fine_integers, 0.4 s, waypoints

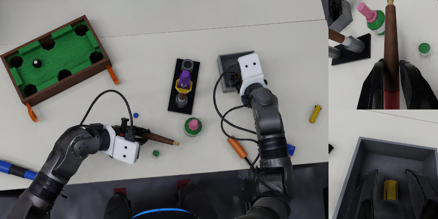R 417 -235 30, 79 12 -60, 19 -98 6, 29. L 253 28 71, 12 -80 -59, -82 25 -51, 18. Camera 75 -3 946, 26 -3 -96, -10 -100 0
41675,-23474,3000,-27570,-3126,-13954,2900,25321,2822,7137,12613,-22089,12054,1795

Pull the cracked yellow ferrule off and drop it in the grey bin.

41799,-23752,6232,-27576,-3114,-14113,3008,26468,3455,7428,13459,-21594,12184,0
